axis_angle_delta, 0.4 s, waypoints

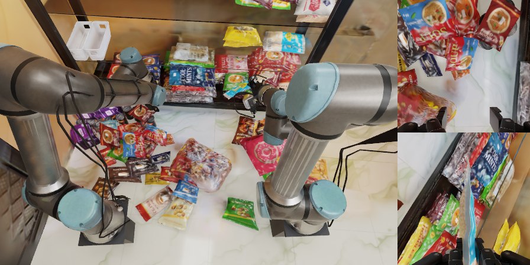R 527 -235 441, 79 12 -61, 51 42 75, 20. L 530 196 324, -2 -21 -98, 99 -13 0, 60. Camera -189 27 1266, 51 -2 -86, -4 -100 0

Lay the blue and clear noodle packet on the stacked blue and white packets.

right position: 10.9 -12.0 8.1; rotation: 0.44 -0.60 -0.67 37.4; gripper: 0.0
left position: -0.1 0.0 0.0; gripper: 6.0
